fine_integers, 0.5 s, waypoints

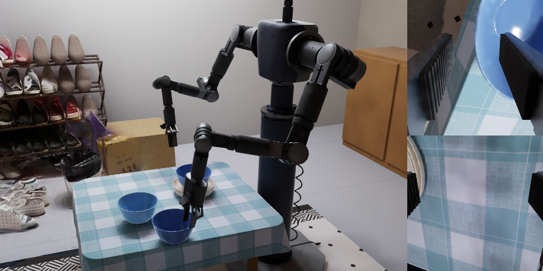R 437 -290 142, 1 37 -93, 0 -93 -37, 73. L 577 380 119, 8 -24 -97, 34 -91 25, 33. Camera 997 1671 944, -33 -88 -34, -94 35 0
43704,-28963,14250,-27592,15,-75,7305,57745,37984,11873,28450,5130,489,3313

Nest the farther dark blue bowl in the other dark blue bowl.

43710,-28971,14250,-27593,12,-78,7464,58014,37107,9250,28485,5020,552,3468
